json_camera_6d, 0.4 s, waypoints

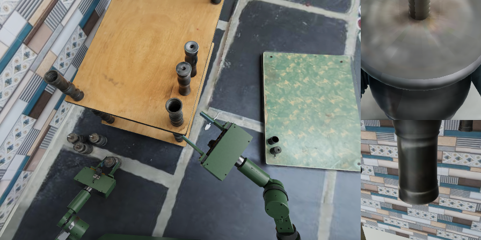R 44 21 573, -78 -61 11, -62 76 -21, 85. L -326 202 912, 33 -56 76, 93 35 -15, 57. Base. Camera 1009, -4 -29 -96
{"right": {"position": [0.044, 0.021, 0.573], "rotation": [-0.048, 0.229, 0.972, -0.620, 0.757, -0.208], "gripper": 0.085}, "left": {"position": [-0.326, 0.202, 0.912], "rotation": [0.185, -0.753, -0.631, 0.926, 0.349, -0.145], "gripper": 0.057}, "base": [0.000, 0.000, 0.000]}

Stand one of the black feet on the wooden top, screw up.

{"right": {"position": [0.044, 0.021, 0.573], "rotation": [-0.050, 0.230, 0.972, -0.619, 0.756, -0.210], "gripper": 0.086}, "left": {"position": [-0.267, 0.098, 0.791], "rotation": [0.131, -0.713, -0.689, 0.883, 0.400, -0.246], "gripper": 0.017}, "base": [0.000, 0.000, 0.001]}
